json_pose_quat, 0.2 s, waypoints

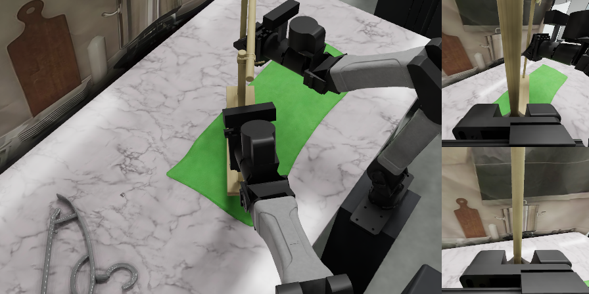R 442 -253 220, 99 -9 -6, -9 -99 -7, 12. L 277 -32 193, 69 -63 -35, -67 -74 1, 12. Camera -77 499 1021, 37 -48 -80, -79 -61 0
{"right": {"position": [0.442, -0.253, 0.220], "rotation": [0.005, 0.726, -0.058, 0.685], "gripper": 0.012}, "left": {"position": [0.277, -0.032, 0.193], "rotation": [0.209, 0.769, -0.291, 0.529], "gripper": 0.012}}

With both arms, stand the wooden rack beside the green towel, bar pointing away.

{"right": {"position": [0.443, -0.253, 0.235], "rotation": [0.004, 0.714, -0.056, 0.698], "gripper": 0.000}, "left": {"position": [0.281, -0.034, 0.208], "rotation": [0.211, 0.757, -0.289, 0.546], "gripper": 0.000}}
